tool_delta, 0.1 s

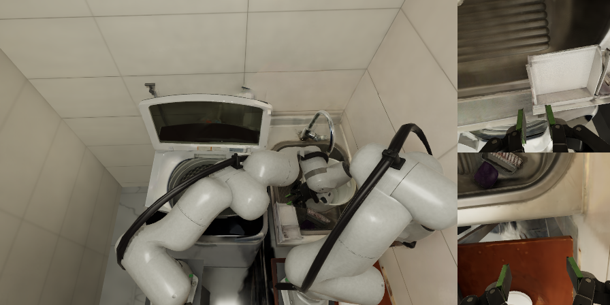R 588 1146 243, -7 100 0, 100 7 3, 77. L 278 1183 456, -49 87 -2, 3 0 -100, 31. Camera 1270, -1 85 52, 100 1 0

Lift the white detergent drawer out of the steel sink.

R500500500500500500501 L505499506500500499501
